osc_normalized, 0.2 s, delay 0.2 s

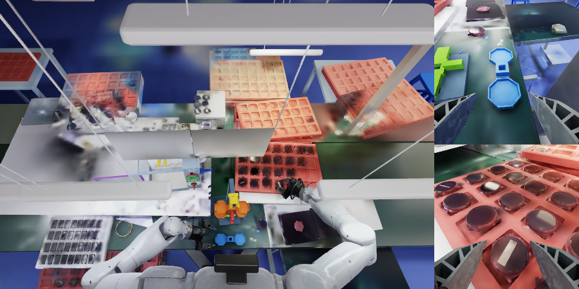R 494 -297 49, 55 55 -62, 69 -73 -3, 54. L 209 60 48, -5 -78 -63, -100 6 1, 67. Camera 30 56 1284, 49 0 -87, 1 -100 1

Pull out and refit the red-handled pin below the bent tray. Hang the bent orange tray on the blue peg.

[-0.070, -0.073, 0.113, 0.000, 0.000, 0.000, -0.29, 0.129, 0.084, 0.257, -0.067, 0.006, 0.062, -0.80]
